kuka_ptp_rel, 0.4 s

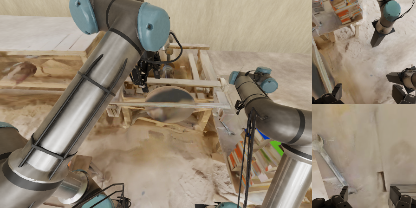R joints -104 -124 -72 -90 88 -186, 587 -538 119, -28 3 -96, -12 -99 0, 76. L joints 54 -96 65 -61 -105 -102, 362 66 533, -13 -22 -97, -91 42 2, 88. Camera -71 37 896, 68 2 -73, 4 -100 1

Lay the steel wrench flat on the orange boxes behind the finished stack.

R: PTP_REL {A1 0.67, A2 -0.57, A3 -1.22, A4 -1.30, A5 0.56, A6 0.60}
R: GRIP(70.4)
